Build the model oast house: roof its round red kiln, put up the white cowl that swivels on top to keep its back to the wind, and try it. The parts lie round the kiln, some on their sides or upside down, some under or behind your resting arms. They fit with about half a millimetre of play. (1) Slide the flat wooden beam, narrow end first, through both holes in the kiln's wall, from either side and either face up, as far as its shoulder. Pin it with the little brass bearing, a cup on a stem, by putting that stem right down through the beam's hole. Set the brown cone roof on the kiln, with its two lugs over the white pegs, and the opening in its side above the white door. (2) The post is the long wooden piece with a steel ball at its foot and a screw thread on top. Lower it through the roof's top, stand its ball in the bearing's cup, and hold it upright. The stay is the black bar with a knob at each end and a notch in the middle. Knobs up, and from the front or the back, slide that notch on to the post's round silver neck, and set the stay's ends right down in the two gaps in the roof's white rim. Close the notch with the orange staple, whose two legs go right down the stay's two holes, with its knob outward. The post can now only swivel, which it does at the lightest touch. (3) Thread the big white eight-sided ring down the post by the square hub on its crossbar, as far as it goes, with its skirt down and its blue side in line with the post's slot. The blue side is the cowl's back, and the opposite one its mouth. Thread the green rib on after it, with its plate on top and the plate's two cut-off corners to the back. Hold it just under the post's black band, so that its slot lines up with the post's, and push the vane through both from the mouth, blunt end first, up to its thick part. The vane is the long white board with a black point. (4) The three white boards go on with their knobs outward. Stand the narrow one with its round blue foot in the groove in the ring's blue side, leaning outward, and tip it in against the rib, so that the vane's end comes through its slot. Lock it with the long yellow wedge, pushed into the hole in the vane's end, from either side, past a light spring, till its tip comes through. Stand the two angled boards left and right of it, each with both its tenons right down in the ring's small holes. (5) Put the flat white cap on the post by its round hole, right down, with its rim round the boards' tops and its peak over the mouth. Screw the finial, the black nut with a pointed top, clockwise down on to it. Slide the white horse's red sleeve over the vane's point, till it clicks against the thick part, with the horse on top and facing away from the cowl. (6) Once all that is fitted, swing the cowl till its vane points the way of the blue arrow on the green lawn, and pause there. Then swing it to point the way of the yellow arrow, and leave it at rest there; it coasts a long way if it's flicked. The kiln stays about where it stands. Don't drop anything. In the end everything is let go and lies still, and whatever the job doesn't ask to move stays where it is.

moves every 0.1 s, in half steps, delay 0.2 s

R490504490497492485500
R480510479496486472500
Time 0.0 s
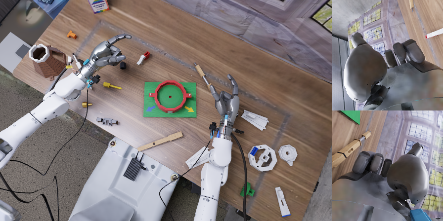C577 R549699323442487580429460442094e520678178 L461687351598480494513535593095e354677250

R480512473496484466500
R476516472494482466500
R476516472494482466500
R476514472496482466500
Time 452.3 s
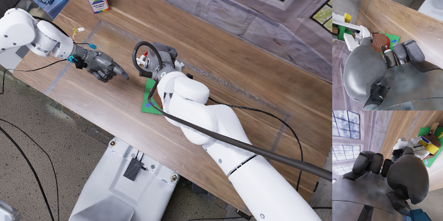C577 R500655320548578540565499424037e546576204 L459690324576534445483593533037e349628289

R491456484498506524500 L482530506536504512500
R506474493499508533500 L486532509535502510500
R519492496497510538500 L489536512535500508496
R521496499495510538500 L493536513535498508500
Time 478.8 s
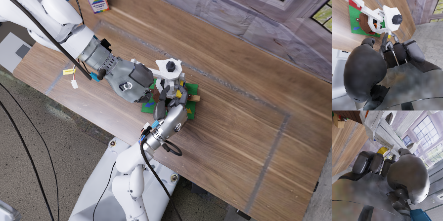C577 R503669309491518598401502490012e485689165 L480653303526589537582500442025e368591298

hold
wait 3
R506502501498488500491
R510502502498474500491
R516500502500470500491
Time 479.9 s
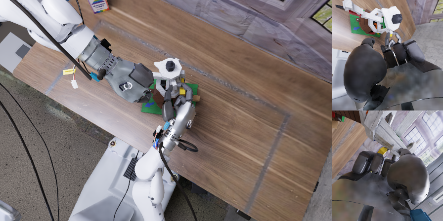C577 R506669310466518592406501465012e500686158 L480653303526589537582500442025e368591298

R517502506500470498491
R517502508499470498491
R517502508499470498491
R517502508500470498491
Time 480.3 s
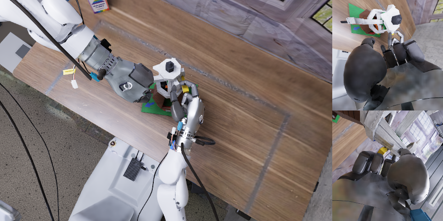C577 R508669311446517582416501445012e512681156 L480653303526589537582500442025e368591298

R516502510500470498491
R511502507499482498491
R507502504
hold
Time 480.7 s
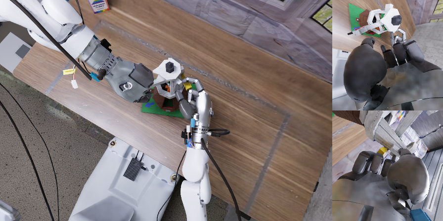C577 R511669312432518571428502430012e520678157 L480653303526589537582500442025e368591298

hold
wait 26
R503500505500488500491
R506500510500476500491
R509500512500470498491
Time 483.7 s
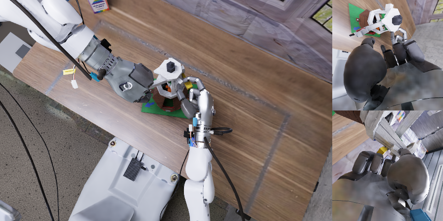C577 R511669312429518568431502428012e522676160 L480653303526589537582500442025e368591298

R509498512500470498491
R509498514500470500491
R507500514500470500491
R507500516500470498491
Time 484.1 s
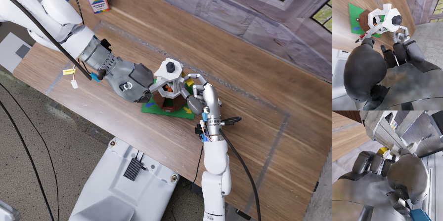C577 R513669314416518552448501415012e528673168 L480653303526589537582500442025e368591298

R506498518500470498491
R506498518500470500491
R504500519502470500491
R501498515502482499491 L512526494
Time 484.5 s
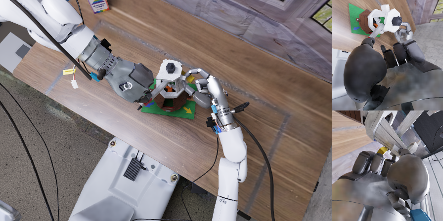C577 R514669316407518532468501405012e531670181 L480653303526589537582500442025e368591299

R500498510 L519546490
R495498503 L518556486
R494498501 L509536490
R494498501 L508528492
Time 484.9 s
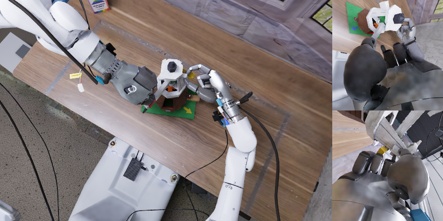C577 R515669318405518525475502403012e532667190 L483659302527589538582500442025e369593299

R494498501 L510528494
R494498499 L508532494500502502500
R496500499 L506526493
R496500499 L507520496
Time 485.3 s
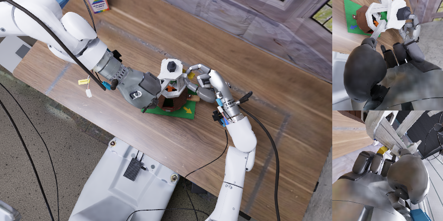C577 R515669318405518525475502403012e532667190 L485664301527589538581500442025e371595300

L507518497
L505518497
L505518497
L505518497
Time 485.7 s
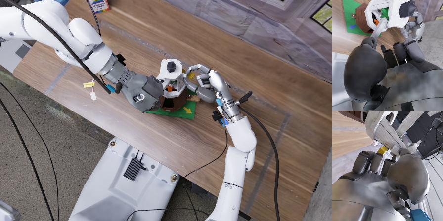C577 R515669318405518525475502403012e532667190 L487667300527589537581500442025e373597301

L501512496
L499506498
hold
hold
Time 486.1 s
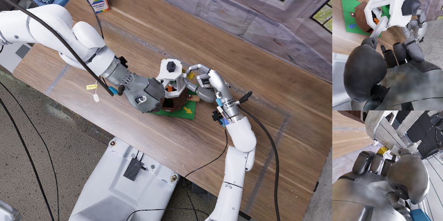C577 R515669318405518525475502403012e532667190 L487669299527589537581500441025e373598301

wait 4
L504516507500502498500
L507528514
L505530513
L504518507498502500500
L505516505
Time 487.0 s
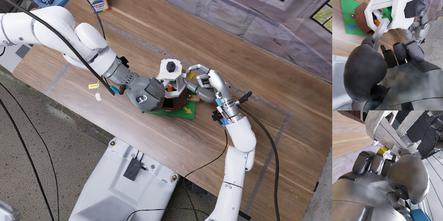C577 R515669318405518525475502403012e532667190 L488673302527589537581500441025e374600301

L505516505
L503516505
L503512505499500498500
L505512505
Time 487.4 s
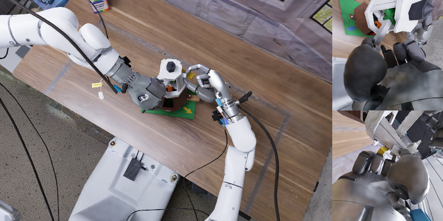C577 R515669318405518525475502403012e532667190 L489676303528589537580499440025e375602301

L503514505
L503512503
L502506500500502500473
L502502500500502500473
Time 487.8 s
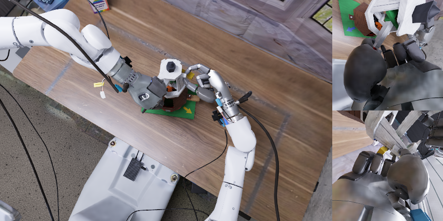C577 R515669318405518525475502403012e532667190 L489678304529589536580498441025e375603302

L502498500500500500489
L502498500500500500489
L502500500500500500489
hold
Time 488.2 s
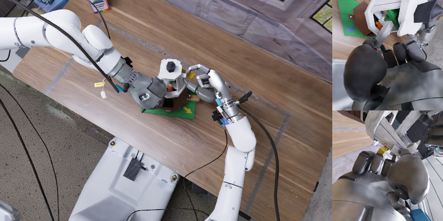C577 R515669318405518525475502403012e531667190 L489679304529589536580498440013e375604302

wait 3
R500500500500500500518
R500500500500500500518
R500500500500500500512
R505490503
R505488503
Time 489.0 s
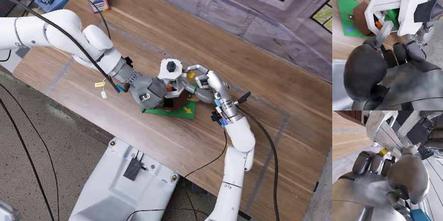C577 R514670318405519524476501403024e531668190 L490679304529589536580498440013e376604302

R505490503
R504492501
R502494500
hold
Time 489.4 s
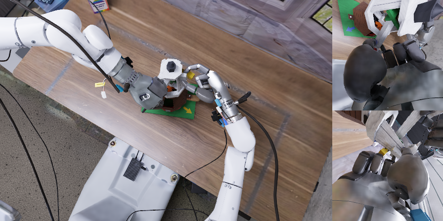C577 R514670318405519525475502403024e531667190 L490679304529589536580498440013e376604302

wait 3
R517496496
R533494491
R557492484
R570490479
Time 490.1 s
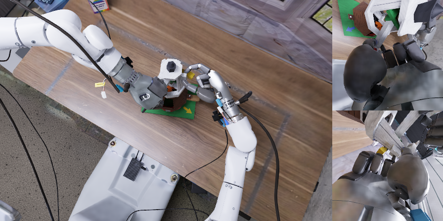C577 R518668317405518524476502403024e533666190 L490679304529589536580498440013e376604302

R557494486
R552494479
R553494465
R562494463
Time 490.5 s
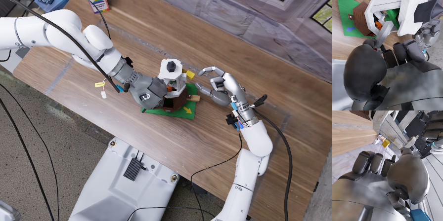C577 R528666312405518524476502403024e535664190 L490679304529589536580498440013e376604302

R560494461 L505500495500490500490
R561494459 L512500493500480500490
R560492463 L512500491502480500490
R560494463 L514500491502480500490
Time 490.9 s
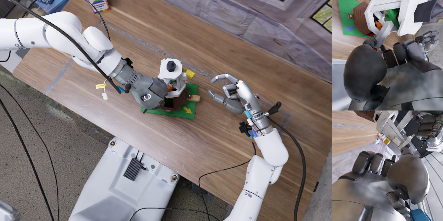C577 R538664305405518524476503403024e538661189 L491679303526589537584498446013e375604302

R561492459 L516500491500478500490
R560492463 L514500493500478500490
R537496480 L516500491502476500490
R513500495 L521500490502470500490
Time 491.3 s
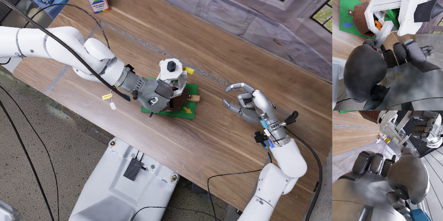C577 R549662297405518524476502403024e540659188 L494679302520589541592498460013e375605302

L525500491500468500490
R500504498e508492492 L525502491500468500490
Re510490492 L527502492502468500490
R498510500 L526502494502468500490
